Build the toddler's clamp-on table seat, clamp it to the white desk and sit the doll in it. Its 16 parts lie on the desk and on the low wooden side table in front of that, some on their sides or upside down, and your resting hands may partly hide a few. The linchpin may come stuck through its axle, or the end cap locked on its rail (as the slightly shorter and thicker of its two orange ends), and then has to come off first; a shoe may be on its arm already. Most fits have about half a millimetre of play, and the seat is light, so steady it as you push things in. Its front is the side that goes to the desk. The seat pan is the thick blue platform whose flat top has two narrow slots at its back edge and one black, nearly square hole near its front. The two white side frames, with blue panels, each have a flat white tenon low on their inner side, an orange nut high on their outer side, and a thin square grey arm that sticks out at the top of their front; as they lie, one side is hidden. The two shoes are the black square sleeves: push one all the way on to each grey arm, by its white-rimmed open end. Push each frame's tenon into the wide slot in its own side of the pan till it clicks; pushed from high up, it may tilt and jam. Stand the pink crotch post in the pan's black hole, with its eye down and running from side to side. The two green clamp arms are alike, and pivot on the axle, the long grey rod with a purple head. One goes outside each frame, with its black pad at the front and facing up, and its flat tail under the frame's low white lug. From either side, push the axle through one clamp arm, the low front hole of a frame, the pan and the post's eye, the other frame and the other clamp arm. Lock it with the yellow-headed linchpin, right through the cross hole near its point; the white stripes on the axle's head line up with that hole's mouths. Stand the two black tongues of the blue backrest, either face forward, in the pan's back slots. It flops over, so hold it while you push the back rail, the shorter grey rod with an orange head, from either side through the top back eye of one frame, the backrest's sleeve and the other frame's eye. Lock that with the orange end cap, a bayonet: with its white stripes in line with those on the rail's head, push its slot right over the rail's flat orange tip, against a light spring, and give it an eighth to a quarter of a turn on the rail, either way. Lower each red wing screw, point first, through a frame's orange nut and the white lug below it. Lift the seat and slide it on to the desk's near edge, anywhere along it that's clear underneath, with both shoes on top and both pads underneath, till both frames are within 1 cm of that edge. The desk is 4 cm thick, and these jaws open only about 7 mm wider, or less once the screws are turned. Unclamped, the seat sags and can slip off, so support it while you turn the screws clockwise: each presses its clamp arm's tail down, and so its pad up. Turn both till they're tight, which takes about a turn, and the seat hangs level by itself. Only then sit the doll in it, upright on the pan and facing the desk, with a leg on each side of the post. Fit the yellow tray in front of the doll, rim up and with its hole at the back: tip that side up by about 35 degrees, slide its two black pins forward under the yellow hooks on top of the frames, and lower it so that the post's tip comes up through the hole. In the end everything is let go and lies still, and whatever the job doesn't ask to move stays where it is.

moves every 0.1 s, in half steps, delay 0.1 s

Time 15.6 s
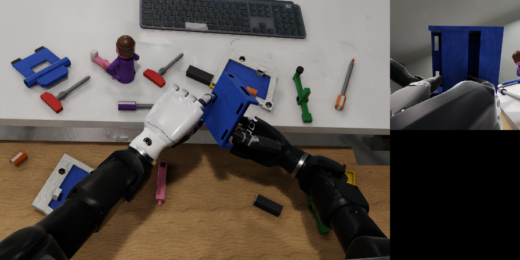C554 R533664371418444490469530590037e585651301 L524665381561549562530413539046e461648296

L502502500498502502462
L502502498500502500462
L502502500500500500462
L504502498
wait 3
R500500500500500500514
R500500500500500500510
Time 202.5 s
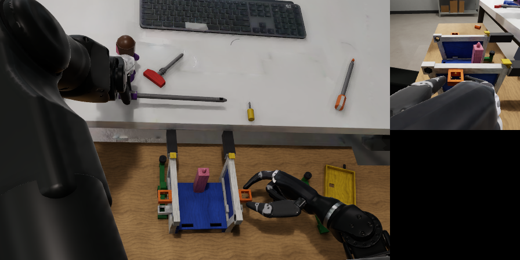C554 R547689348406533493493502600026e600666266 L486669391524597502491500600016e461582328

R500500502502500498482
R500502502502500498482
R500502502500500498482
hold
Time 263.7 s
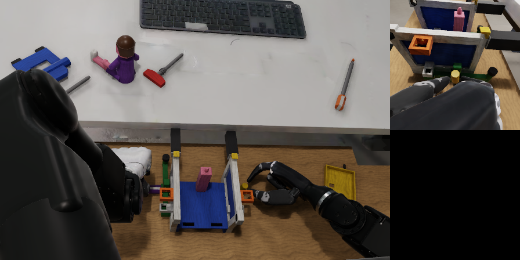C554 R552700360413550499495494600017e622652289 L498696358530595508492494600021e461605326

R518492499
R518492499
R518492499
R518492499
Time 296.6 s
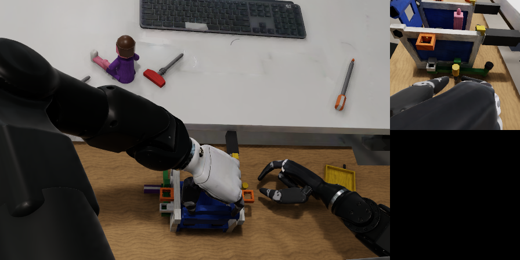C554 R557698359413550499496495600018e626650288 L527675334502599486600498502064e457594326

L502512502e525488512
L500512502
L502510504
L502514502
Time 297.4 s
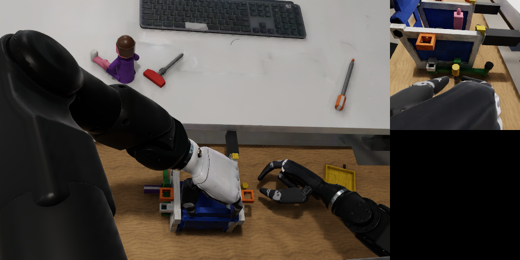C554 R557698359413550499496495600019e626650288 L528679334503598483600498501064e463593328

L500520506
L500520504
L500520500e516504505
L500520500e514504505
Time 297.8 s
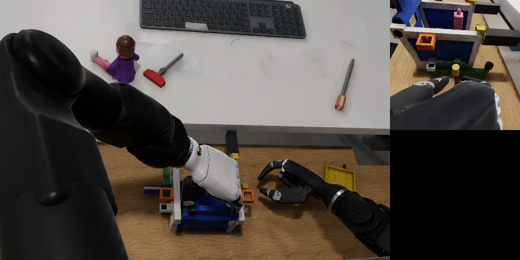C554 R557698359413550499496495600019e626650288 L528679335503598483600497501064e463593329

L500520500
L500518500
L500518498
L500518498
L500518500
L500518500
L500518498
L500518498
L500518500
L500518498
L498510496498500502490
L498500496494500500490
L496492494492500499490
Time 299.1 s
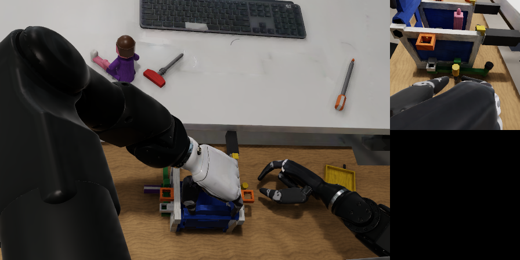C554 R557698359413550499496495600019e626650288 L528679335504598482600496501064e464592329

L497486492490500499490
L499478492490502497490e512472507
L496476496492502495490e516468507
L496484500
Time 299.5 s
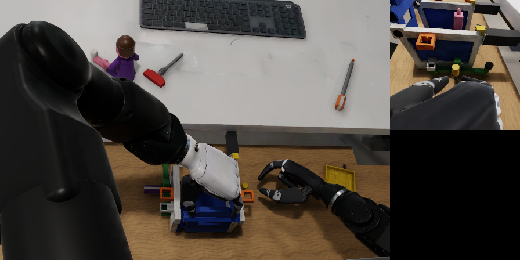C554 R557698359413550499496495600019e626650288 L527676334506597475600494502064e465590330

L500494500
hold
L500500496
L500500496
hold
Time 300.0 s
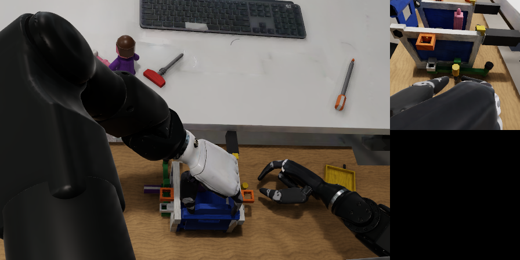C554 R557698359413550499496495600019e626650288 L527675334506597475600494501064e466588330

hold
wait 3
L502502506506500502490
L501504510510498503490
L499504510508500503490
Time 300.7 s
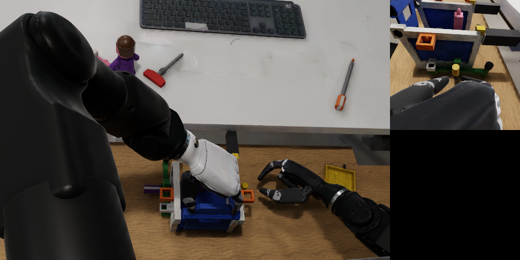C554 R557698359413550499496495600019e626650288 L527675335506597476600494502064e466588330

L497506510508500503490
L497508514512500503490e512490505
L497508512510500503490e514490505
L500502504
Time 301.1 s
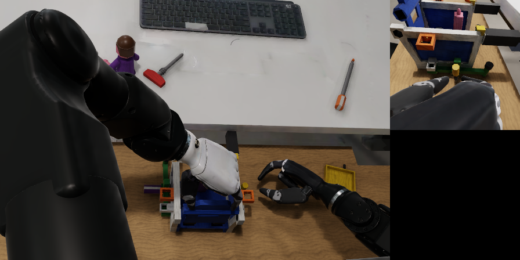C554 R557698359413550499496495600019e626650288 L527676337505598482600495502064e467587330

hold
hold
hold
hold
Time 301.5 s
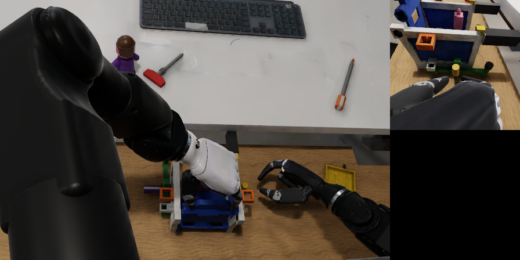C554 R557698359413550499496495600019e626650288 L527676337505598483600496502064e468587331

hold
L500506500
L498510500
L498512498
L498514498
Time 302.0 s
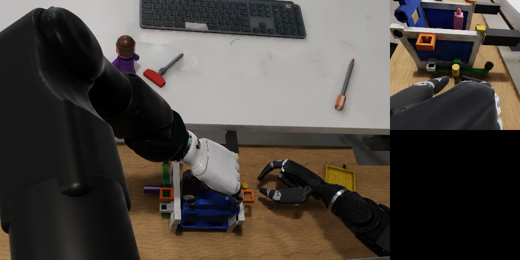C554 R557698359413550499496495600019e626650288 L527677337505599484600495501064e468587331

L498514498
L498514500
L498512496506500502490
L499512490510500503490
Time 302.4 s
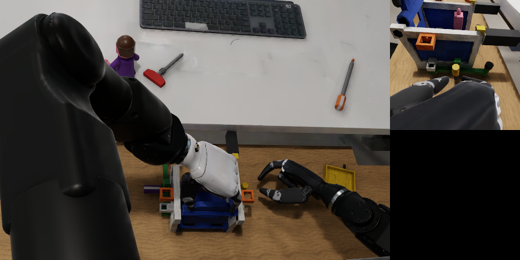C554 R557698359413550499496495600019e626650288 L527679337505599485600495501064e468588331

L497510488510500501490
L497512488510500501490
L497514486510500501490
L497516486512498503490
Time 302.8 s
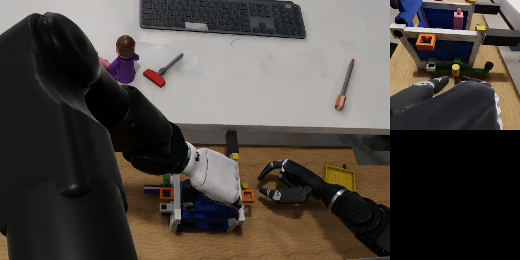C554 R557698359413550499496495600019e626650288 L527679335505600492600495500064e467588330

L499516490506498502490
L498514494e490518495
L498514496e492518495
L496514496
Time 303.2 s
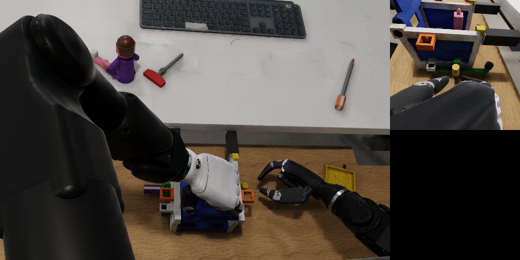C554 R557698359413550499496495600019e626650288 L528679334505600497600495500064e466589330

L496514496
L496514496
L498514496
L498514496
L496514496
L496514496
L498514496
L498514496
L496514496
L498508496
L498500496
L498496494
L496492496
L496494498
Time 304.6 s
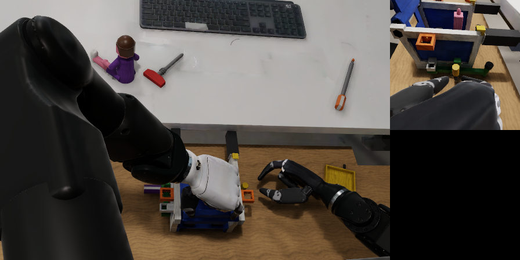C554 R557698359413550499496495600019e626650288 L528679333504600496600496500064e465589330

L494498504
L494500504
L496502502
L496502502
L496502502
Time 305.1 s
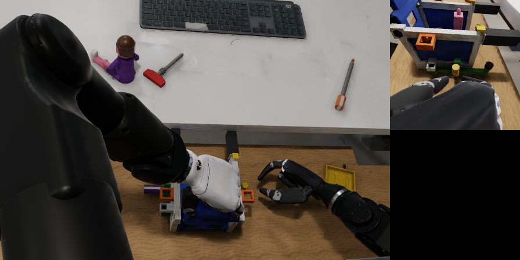C554 R557698359413550499496495600019e626650288 L528679333504600496600496500064e465588330

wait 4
L500502500
L500506498
L500506498
L500506500
L500506500
